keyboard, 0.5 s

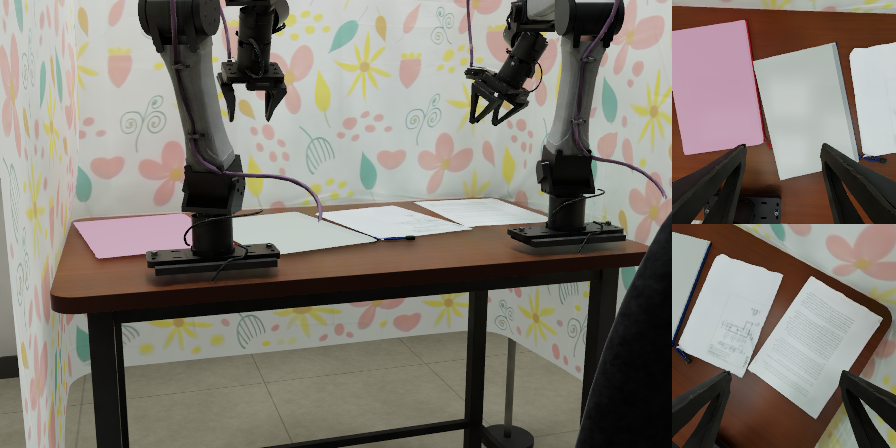R 316 88 1531, -43 86 27, 65 9 76, 90. L -157 68 1327, -13 92 38, 95 0 31, 62. Camera 299, 0 20 98, 100 0 0

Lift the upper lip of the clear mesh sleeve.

R> a23 f32 w1 i1 q14 j2 L> d49 f30 w2 k1 q2 x11
